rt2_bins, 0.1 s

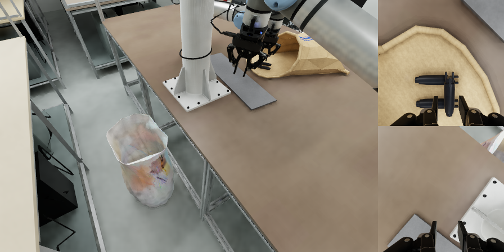R 12 -247 225, -6 7 -100, -56 83 9, 33. L 416 -36 58, 0 0 -100, -58 82 0, 33. Camera -474 -682 634, 34 57 -75, 85 -52 -2

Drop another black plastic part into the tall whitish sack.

0 128 128 128 128 128 128 160 128 128 125 128 128 128 160
